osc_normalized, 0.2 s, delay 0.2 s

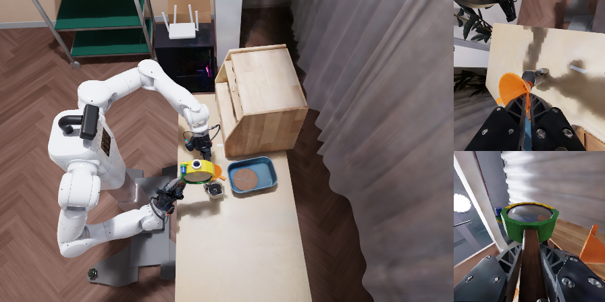R 327 -101 251, 66 42 62, 68 1 -73, 24. L 447 1 176, 13 -61 -78, -31 72 -62, 3. Camera 472 -586 1431, 5 46 -89, 100 -9 1

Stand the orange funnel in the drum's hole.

[0.000, 0.000, 0.000, 0.000, 0.000, 0.000, 1.00, -0.039, 0.013, 0.289, -0.020, -0.018, 0.017, 1.00]
